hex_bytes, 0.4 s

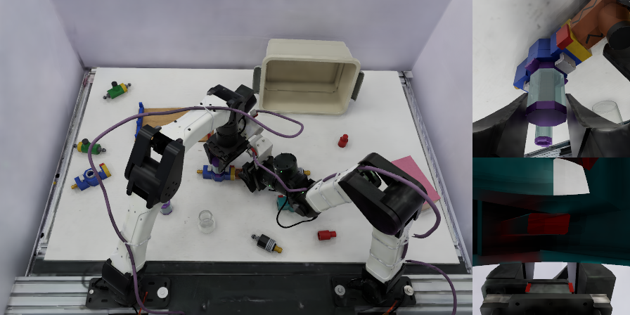R 39 908 517, -67 37 64, -69 0 -72, 42. L -43 885 523, -1 100 1, 69 1 -72, 34. Camera 954, 1 85 52, 100 -1 0

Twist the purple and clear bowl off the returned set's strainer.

6647CB6657279616A78E37F47F76147EF7F17F1FFF
